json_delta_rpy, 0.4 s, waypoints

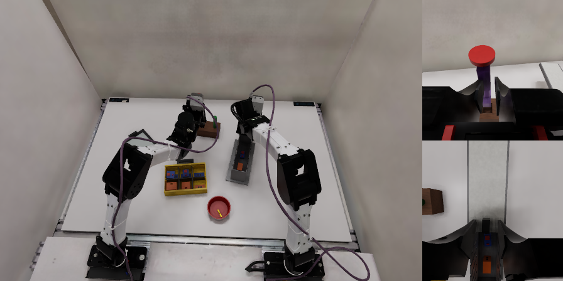R 506 -160 120, 69 -13 -71, -19 -98 0, 34. L 566 49 202, 99 -14 5, -14 -99 3, 18. Camera -127 -36 968, 56 3 -83, 4 -100 -1

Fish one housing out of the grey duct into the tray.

{"right": {"position": {"x": 0.2, "y": -0.2, "z": 45.0}, "rotation": {"roll": 0.6, "pitch": -1.5, "yaw": 0.0}, "grip": 0.46}, "left": {"position": {"x": 0.0, "y": 0.0, "z": 0.1}, "rotation": {"roll": 0.1, "pitch": 0.1, "yaw": 0.0}, "grip": 0.00}}
